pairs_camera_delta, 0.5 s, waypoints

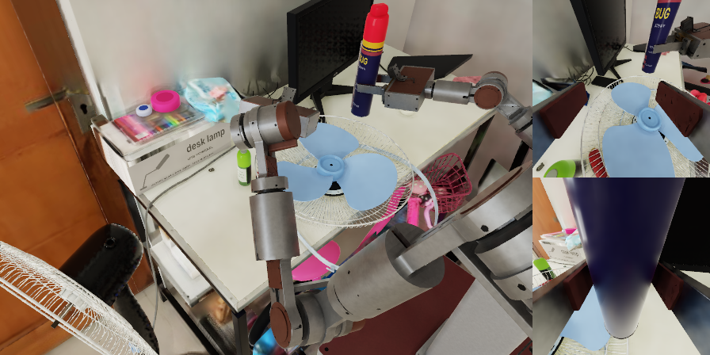R 270 -255 1117, -85 -21 48, 50 -61 62, 53. L 70 -165 979, 37 -29 88, 91 29 -29, 74. Camera 816, 0 -70 -71

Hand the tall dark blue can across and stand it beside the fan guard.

R: position x=+60 y=-15 z=+71 rotation rx=+0.6 ry=-0.6 rz=-0.1 grip=-41 | L: position x=-90 y=+64 z=+8 rotation rx=-25.4 ry=-12.0 rz=+1.9 grip=+1
